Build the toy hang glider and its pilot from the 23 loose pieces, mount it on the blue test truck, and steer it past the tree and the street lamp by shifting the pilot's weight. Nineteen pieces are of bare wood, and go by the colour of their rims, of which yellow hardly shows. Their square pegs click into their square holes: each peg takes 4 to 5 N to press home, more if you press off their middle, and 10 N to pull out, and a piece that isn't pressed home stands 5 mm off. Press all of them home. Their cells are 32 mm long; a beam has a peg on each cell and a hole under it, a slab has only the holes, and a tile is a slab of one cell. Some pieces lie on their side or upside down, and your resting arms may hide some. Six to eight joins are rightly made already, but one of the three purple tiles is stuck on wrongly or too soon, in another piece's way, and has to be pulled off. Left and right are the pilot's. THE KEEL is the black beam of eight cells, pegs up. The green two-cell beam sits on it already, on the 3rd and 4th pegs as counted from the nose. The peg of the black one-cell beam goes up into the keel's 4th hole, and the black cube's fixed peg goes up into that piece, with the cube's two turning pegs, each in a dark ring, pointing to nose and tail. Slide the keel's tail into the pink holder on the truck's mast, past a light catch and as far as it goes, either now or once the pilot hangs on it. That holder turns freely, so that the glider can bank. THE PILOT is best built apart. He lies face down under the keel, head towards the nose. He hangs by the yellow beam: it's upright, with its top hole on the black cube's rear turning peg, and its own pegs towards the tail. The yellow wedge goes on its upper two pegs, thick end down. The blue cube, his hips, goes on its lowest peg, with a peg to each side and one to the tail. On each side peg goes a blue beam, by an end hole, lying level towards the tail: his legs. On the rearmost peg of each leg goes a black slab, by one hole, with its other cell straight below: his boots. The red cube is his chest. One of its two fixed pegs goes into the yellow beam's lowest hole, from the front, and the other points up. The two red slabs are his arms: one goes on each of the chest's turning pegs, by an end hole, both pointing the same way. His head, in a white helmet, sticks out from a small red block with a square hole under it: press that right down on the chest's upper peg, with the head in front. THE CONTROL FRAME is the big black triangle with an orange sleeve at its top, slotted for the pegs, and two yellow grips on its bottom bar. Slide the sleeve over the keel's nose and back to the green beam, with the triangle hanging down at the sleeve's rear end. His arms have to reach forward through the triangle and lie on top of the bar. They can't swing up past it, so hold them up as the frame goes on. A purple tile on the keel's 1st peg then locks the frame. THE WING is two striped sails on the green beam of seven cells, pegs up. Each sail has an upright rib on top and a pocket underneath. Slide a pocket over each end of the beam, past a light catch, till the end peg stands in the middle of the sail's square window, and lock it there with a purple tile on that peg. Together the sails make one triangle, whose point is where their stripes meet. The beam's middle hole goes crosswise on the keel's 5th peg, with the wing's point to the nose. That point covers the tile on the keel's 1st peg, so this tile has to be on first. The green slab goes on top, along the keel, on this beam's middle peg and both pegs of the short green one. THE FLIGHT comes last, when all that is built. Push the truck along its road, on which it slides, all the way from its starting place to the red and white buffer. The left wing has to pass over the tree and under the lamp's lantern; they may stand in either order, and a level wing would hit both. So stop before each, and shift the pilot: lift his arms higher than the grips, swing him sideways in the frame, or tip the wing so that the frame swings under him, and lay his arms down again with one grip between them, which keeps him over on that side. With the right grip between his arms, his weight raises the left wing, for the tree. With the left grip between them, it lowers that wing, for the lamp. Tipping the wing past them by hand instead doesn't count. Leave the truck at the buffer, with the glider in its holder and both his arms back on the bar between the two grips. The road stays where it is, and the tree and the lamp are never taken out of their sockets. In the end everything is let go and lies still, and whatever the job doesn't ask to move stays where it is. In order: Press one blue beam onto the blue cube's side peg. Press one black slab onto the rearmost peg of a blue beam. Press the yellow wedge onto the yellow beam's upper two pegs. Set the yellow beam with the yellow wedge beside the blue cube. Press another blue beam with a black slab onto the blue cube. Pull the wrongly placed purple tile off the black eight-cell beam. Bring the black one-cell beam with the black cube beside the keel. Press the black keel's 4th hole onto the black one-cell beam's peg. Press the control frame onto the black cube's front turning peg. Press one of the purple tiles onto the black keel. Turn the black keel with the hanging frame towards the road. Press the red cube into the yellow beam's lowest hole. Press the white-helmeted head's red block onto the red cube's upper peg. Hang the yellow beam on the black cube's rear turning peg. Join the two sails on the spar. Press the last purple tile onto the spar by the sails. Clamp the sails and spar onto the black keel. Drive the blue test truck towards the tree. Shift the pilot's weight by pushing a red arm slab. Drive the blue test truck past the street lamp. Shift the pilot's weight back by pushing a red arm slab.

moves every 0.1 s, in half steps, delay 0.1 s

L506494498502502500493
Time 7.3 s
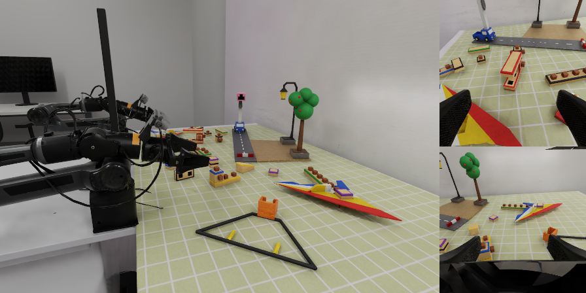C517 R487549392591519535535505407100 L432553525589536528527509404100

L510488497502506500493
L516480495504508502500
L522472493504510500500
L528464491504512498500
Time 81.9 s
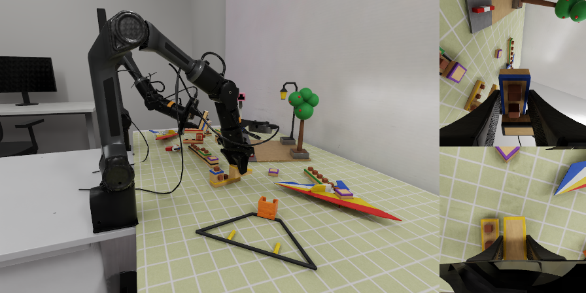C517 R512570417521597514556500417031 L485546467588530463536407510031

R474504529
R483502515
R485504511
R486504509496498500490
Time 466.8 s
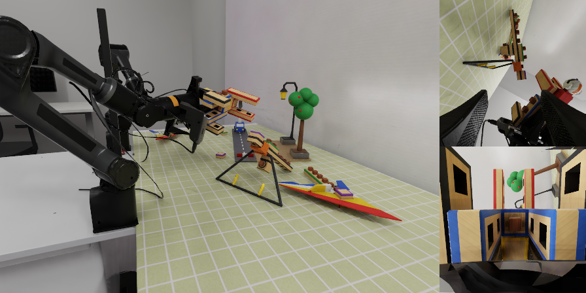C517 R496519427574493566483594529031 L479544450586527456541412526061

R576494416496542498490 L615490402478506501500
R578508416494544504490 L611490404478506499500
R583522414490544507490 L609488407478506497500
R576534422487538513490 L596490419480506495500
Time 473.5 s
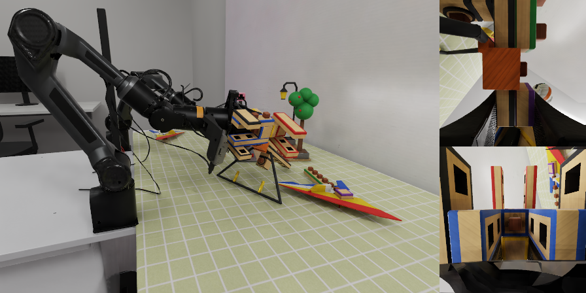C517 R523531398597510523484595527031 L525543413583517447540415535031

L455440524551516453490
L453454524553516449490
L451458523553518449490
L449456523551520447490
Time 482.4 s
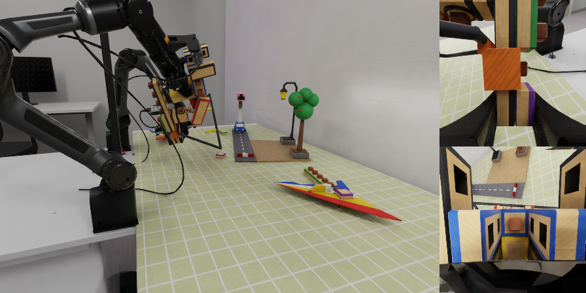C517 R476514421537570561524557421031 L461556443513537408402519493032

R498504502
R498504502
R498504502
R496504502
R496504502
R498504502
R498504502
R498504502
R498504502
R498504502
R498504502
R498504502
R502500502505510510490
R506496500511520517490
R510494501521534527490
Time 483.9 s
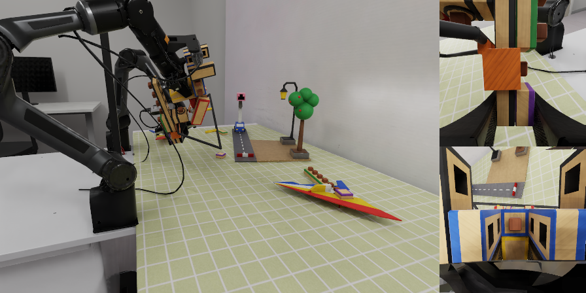C517 R476514421537570561522558421031 L461556443513537408402519493032

R512492501526546537490
R514492503530550542490
R514490503530550544490
R510494503524540535490
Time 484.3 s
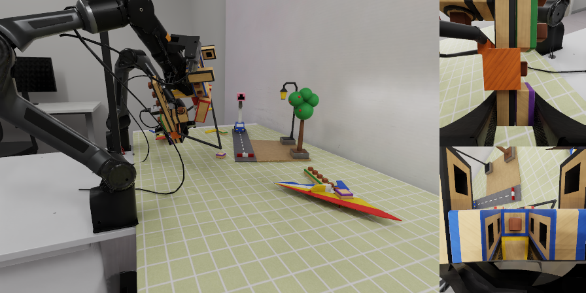C517 R478512421540568561493568427031 L461556443513537408402519493032

R506496504521530527490
R500500504513516519490
R500500504507508510490
R496504506500496502490
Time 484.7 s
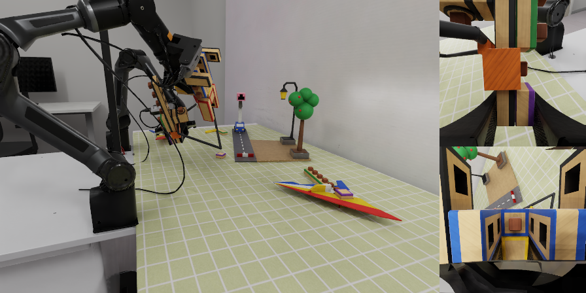C517 R480511421542568561474573437031 L461556443513537408402519493032

R494504506494488496490
R488508505487474483490
R484510505479462473490
R482514505474452467490
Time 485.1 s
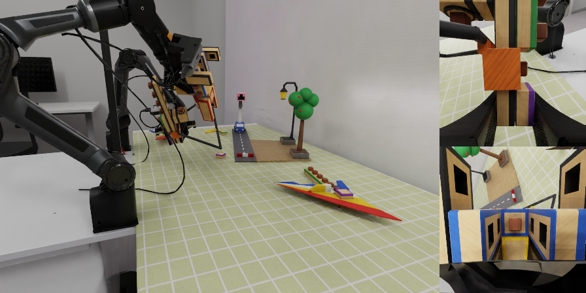C517 R479511421541568561482571432031 L461556443513537408402519493032

R482518503470450462490
R486518501474454467490
R488514501479462471490
R492508500489478483490
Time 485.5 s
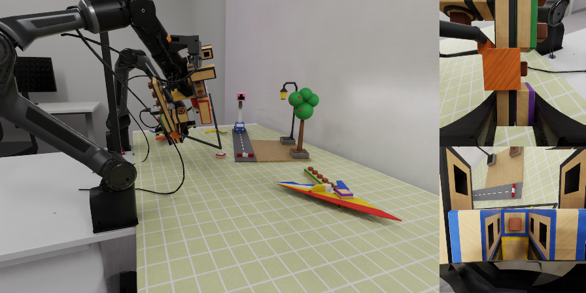C517 R477513422537570561515560421031 L461556443513537408402519493032

R494504502496490492490
R496504502
R496504502
R498504500
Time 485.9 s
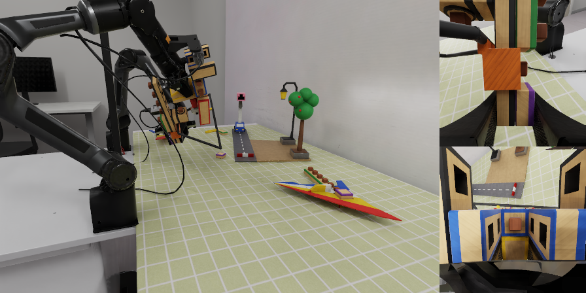C517 R476514422537570561524556421031 L461556443513537408402519493032

hold
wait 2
R498504502
hold
hold
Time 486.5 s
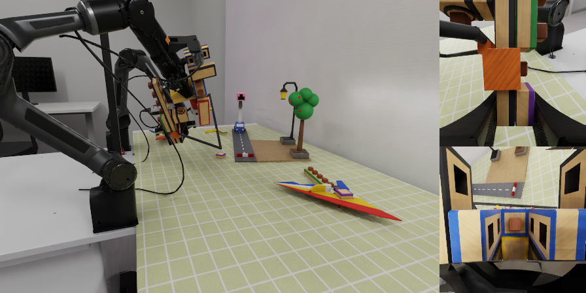C517 R476514422537570561524556421031 L461556443513537408402519493032

hold
hold
R498506504502500504490
R496514508504500506490
R497518512
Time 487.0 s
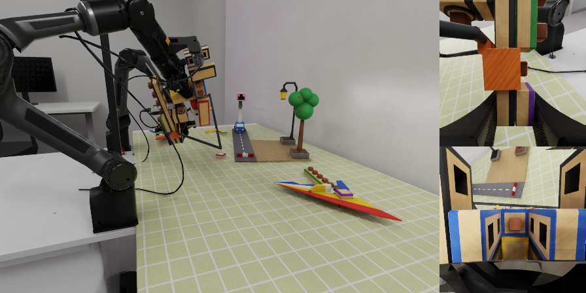C517 R476515422536570561524556421031 L461556443513537408402519493032

R497516514
R499512514
R503512512
R503514512
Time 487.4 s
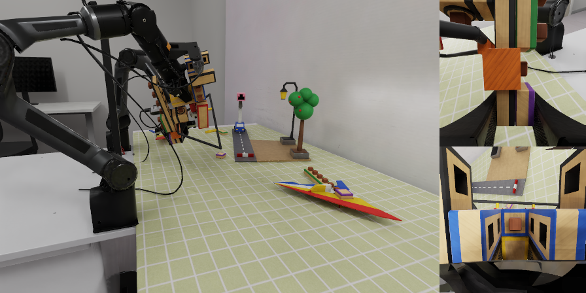C517 R475517424535570562523558422031 L461556443513537408402519493032

R505516512
R504510508
R504506504
R504504502
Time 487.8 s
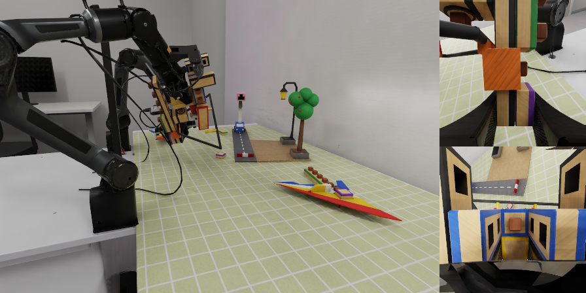C517 R475519425535569563523559422031 L461556443513537408402519493032

R504504500
R502504500
hold
hold
R504504500
R504504500
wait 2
R502506504
R504510506
R506512506
R506512506
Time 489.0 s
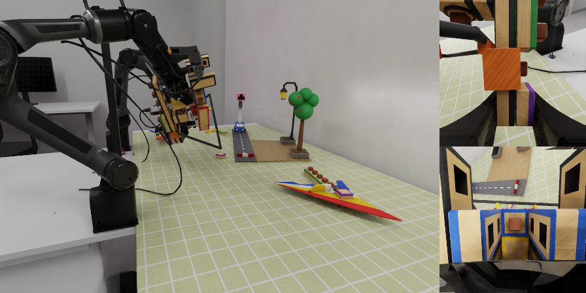C517 R476519425536569563523559422031 L461556443513537408402519493032

R504508504
R502504502
hold
hold
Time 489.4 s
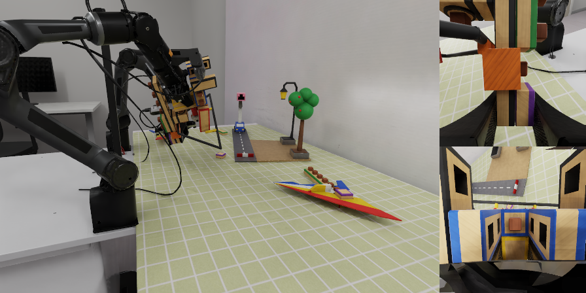C517 R476520426536569563523559422031 L461556443513537408402519493032

R500504504
R500506506
R502506506
R502508506
R502508506
